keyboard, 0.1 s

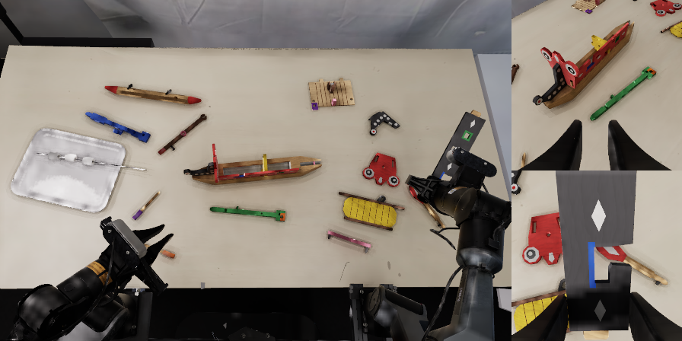R 398 752 228, 16 90 40, 89 3 -45, 43. L -165 711 129, 57 55 61, 69 10 -72, 16. Camera 933, 2 94 34, 100 -2 0

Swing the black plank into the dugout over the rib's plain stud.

R> a9 r8 w8 i2 e1 j2 x43 L> d1 f2 i1 e1 j2
